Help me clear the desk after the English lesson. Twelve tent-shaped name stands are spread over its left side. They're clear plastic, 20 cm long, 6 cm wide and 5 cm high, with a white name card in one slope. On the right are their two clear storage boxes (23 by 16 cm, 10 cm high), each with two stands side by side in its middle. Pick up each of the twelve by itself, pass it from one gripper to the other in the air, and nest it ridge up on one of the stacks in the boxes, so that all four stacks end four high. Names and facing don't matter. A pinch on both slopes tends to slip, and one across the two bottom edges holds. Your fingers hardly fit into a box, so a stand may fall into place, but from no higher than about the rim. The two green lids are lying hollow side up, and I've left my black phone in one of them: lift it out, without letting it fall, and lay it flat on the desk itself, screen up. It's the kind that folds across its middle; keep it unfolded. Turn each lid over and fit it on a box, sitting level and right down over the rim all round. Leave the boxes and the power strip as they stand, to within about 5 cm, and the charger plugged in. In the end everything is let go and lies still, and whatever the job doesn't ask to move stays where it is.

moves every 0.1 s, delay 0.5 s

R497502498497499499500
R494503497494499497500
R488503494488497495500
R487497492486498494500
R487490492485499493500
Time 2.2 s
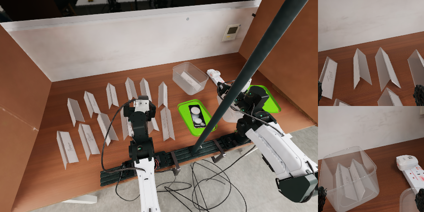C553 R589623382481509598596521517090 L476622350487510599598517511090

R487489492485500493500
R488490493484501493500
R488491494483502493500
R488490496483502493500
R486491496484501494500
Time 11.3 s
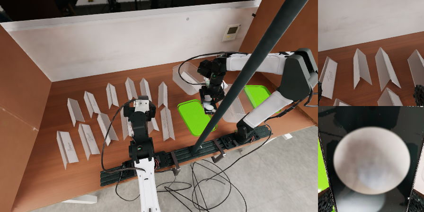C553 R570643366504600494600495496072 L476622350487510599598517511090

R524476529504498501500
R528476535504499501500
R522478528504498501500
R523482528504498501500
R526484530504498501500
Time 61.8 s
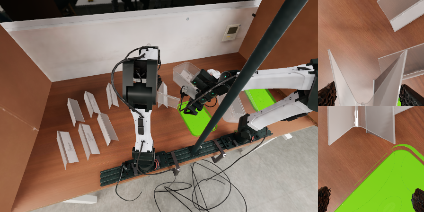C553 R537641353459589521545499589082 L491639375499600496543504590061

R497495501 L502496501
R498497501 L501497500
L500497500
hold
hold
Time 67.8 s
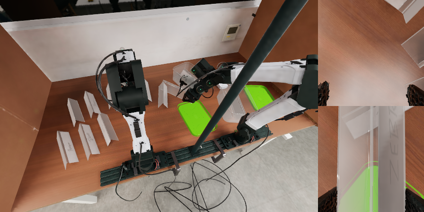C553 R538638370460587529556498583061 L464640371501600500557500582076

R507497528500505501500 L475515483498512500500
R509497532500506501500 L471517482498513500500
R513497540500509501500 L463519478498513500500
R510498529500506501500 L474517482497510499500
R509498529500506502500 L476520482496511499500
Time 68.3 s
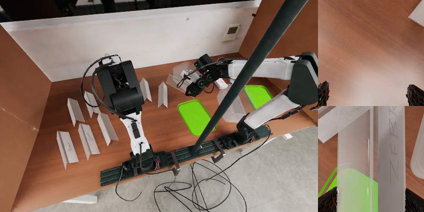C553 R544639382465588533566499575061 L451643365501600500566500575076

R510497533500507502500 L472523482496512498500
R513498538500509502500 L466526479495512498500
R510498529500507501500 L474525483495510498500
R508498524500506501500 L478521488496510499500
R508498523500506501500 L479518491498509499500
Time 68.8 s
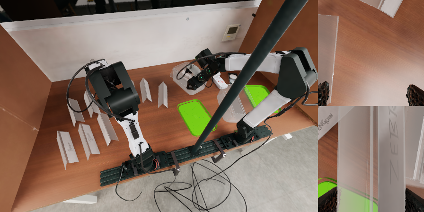C553 R547639393469588536574498567061 L438644360499600502574499567076

R510499523499506501500 L478517491498508499500
R509500520499506501500 L479516492498507499500
R508500516499505501500 L482514495498506500500
R507500513499504501500 L484514496498505500500
R507500512499504501500 L486514497498503500500
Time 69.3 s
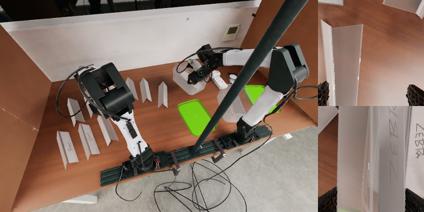C553 R550639405472587540580498560061 L428648354500600501581499558076

R507500512499504501500 L486514496498503499500
R507500512499504501500 L486513496498502499500
R508500512499504500500 L486513496498502499500
R507500509499503500500 L489513497
R506500506 L492513497
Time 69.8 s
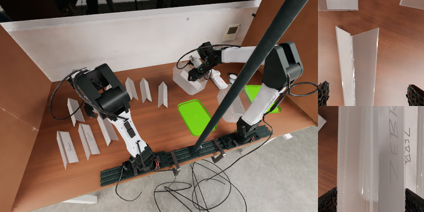C553 R552639411473587541583499555061 L423650351501600500585499552076

R506501504 L495512498
R506501503 L495512498
R506501503 L495512498
R506501503 L495512498
R505501503 L496510498
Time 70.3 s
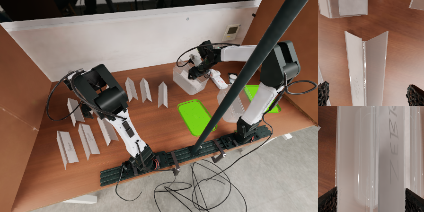C553 R553638414474587542585499553061 L419650350501600500587499550076

R503501501 L497505499
L498502500
hold
hold
hold
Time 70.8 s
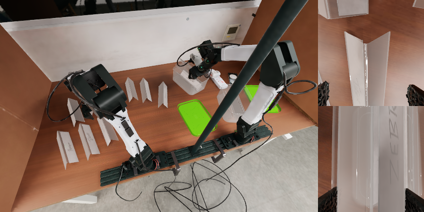C553 R554638415475587542585500552061 L419653350502600499587499550076

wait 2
R500503500498499499500 L500504500
R500506500496499497500 L500508499
R500510502493498495500 L502516498
R499513502491497494500 L505523495
R499514503490496493500 L509530491497499497500
R499514503491495493500 L512533488496499496500
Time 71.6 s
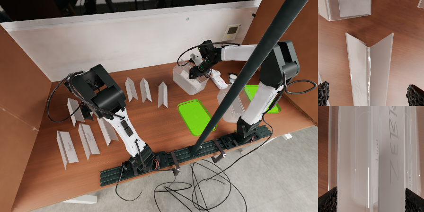C553 R555639415475588542586500552061 L418654350502600499587499550076

R499513504491495493500 L512529488497499496500
R499513504491495492500 L511524489497499497500
R499512504493496494500 L511519490497499497500
R499512504495496495500 L511517491497499497500
R499511502498496497500 L511516491497499496500
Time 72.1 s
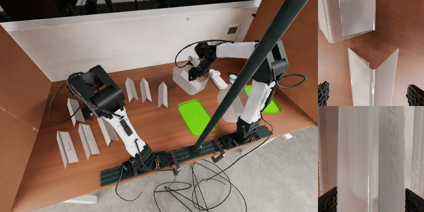C553 R555644414482594528585501553061 L416659352498600502587501550076

R499511502500497498500 L511515491497499496500
R500508501501497498514 L510513491497499497495
R500506501501498498511 L510510491497499497495
R500506499500498498505 L510509491497499497494
R500506499 L510508491498499497494
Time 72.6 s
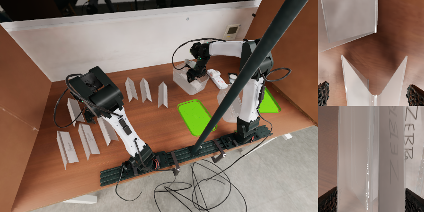C553 R555649415488598515583501555061 L416665351498600501586501550076

R500506499 L510508491498499497494
R500506499 L511508491497499497494
R500506499 L508505493498499497494
R500505498 L507505493497499498494
R500504497 L507505493497500498494
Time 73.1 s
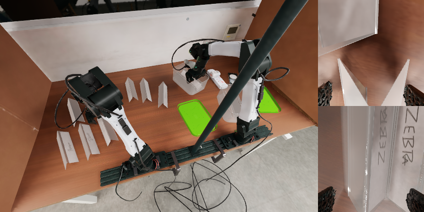C553 R555650416489598515583501556072 L416667351498600501586501550069

R500503497 L507505493498500498495
R501503497 L507505493498500498495
R501495497 L507497493497500498507
R501486497 L507489493497500498500
R500467498 L506470494498496498500
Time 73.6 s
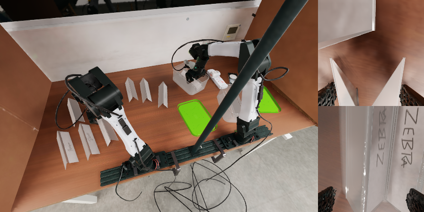C553 R555650416490598516582500557072 L417667351499600501586500550061

R497447502 L503452498500493500500
R488446497506495505511 L497439508504488504500
R482457486508490507511 L492432516507484508500
R481466477506488507506 L494440516507484508500
R478473469506485508500 L510453517506483506500
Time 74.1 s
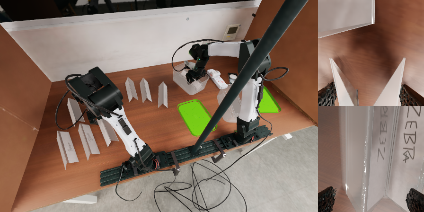C553 R556650414492599512582500557072 L419667349502600498586499551061

R476481466506483510500 L524462519505482505500
R478486466504484509500 L529467521504484504500
R478486466503484509500 L534472520504483504500
R478486466504484509500 L538478517504482503500
R478486465504484510500 L543481516503481502500
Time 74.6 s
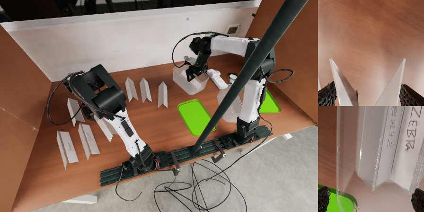C553 R553639410489598514577500563082 L421652347505600495577500563061

R478486464504483510500 L544482515503481502500
R478486464504483510500 L545483514503480502500
R478487464504483510500 L545483513502480501500
R478488464503483510500 L545483513502480501500
R478488464503483510500 L545484513503479501500
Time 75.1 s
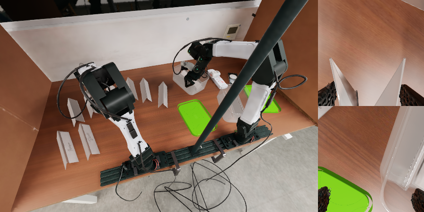C553 R546639398480597514563502577082 L433645354502600497564501576061

R478488464503484509500 L544484512503480501500
R478488463503484510500 L544484511503480501500
R479488463503484510500 L544484511502480501500
R481489465503485509500 L542484511503480501500
R485488474502488508500 L530484509503484501500
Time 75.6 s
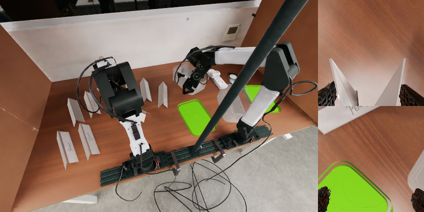C553 R539640385470594513546502589082 L450643360501600497548503588061

R487488477501490507500 L524483509504486501500
R488488480501491507500 L521482510505488501500
R488488479501491507500 L522481512505490501500
R489487481501492507500 L519481512505492501500
R491487483501493507500 L516482511505493500500
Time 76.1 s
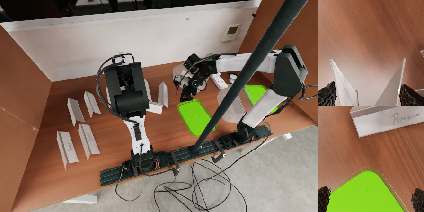C553 R533641373461592510527501596082 L466641363501600495529505596061

R492487485501494507500 L514485510505494500500
R492488486501495506500 L514485509504495500500
R492488486500495506500 L515486509504496500500
R492487487500495506500 L514486509504497500500
R493487488500495506500 L513487509503497500500
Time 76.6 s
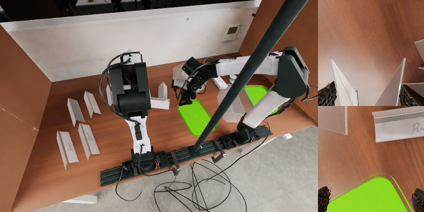C553 R529642367458590507518501598082 L473640365500600495517505598061

R494487489500496506500 L510487508503498500500
R495487491500497505500 L508489507503499500500
R496487492500498505500 L506490506
R496486493500498505500 L506491505
R496486493500498505500 L506491505
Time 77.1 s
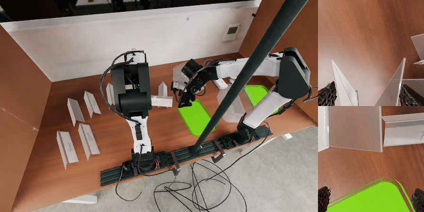C553 R528642364456590506513500599082 L477639366500600496511504599061

R496487493500498505500 L506491505
R497489494500498504500 L504492505
R498495496 L502494503
R499499498 L501497501
L501498500
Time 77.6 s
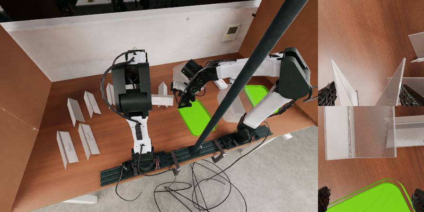C553 R527642363455589505512500599082 L478638367500600497509503600061

hold
hold
hold
hold
R494501502
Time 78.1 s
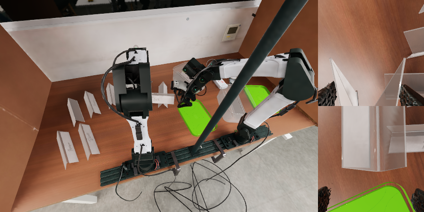C553 R526638362452587505510500599082 L479636368500600498509502600061

R488502503500499500500
R477502505500499500495
R466502509500499500495
R459499510
R458497510
R465497510501503501500
R471498511502504500500
R481499510502504500495
R488499510502504500495
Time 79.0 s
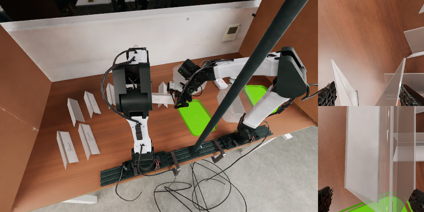C553 R520640361452588502506501600078 L479636368500600498509502600061

R492499510501503500494
R492499508501503500494
R492499508501502500494
R492499507500502500494
R495499505500502500494
